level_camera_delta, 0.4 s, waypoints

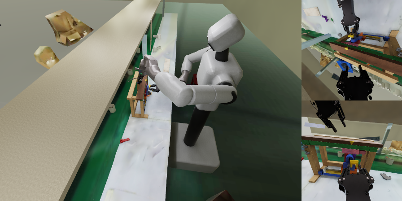R 4 764 913, -100 6 4, 3 -8 100, 33. L -86 621 838, -26 81 53, -12 51 -85, 41. Camera 906, 0 71 70, 100 0 0

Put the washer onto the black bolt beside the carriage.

R494515479491509508467 L500500500500500500501
